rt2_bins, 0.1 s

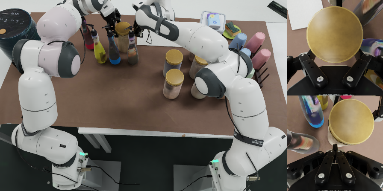R 649 111 134, 4 43 -90, 98 18 13, 1. L 672 196 134, -7 -36 -93, -98 21 0, 82. Camera -196 18 1077, 44 2 -90, 5 -100 0

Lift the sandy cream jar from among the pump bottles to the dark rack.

0 128 128 128 128 128 128 254 128 128 128 128 128 128 15
